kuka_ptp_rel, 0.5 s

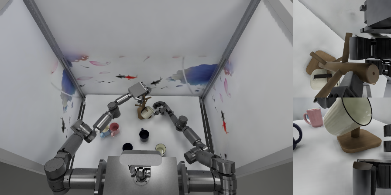R joints -65 103 -115 44 110 9 134, 604 -97 88, -21 93 -31, -72 7 69, 102, tips -60 -39 150, -93 -155 147, -68 -175 144, -6 -90 65. L joints -149 -95 -41 29 -146 -26 -60, 635 10 287, 0 -13 -99, 89 -45 5, 0, tips -57 95 114, -59 120 117, -22 93 83, -11 105 32. Camera -106 -17 1418, 54 0 -84, 2 -100 1

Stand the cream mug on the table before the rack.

R: PTP_REL {A1 -0.22, A2 -1.21, A3 -6.37, A4 2.50, A5 7.85, A6 4.71, A7 -3.66}
R: GRIP(104.5)
